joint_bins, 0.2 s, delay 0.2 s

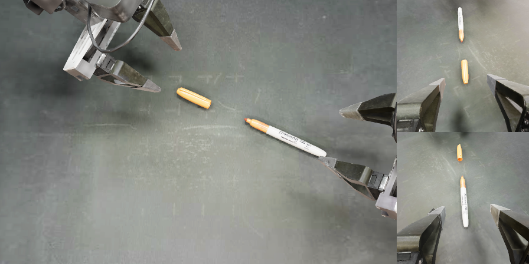R joints 12 -19 75 65 -35 -36, 52 -184 85, 36 75 -55, 90 -43 0, 61. L joints 39 18 29 100 -48 -56, 151 39 79, -34 -74 -58, -91 41 1, 61. Camera -126 -11 708, 28 0 -96, 2 -100 1

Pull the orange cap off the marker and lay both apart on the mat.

129 127 128 129 128 127 254 128 128 128 128 128 128 255
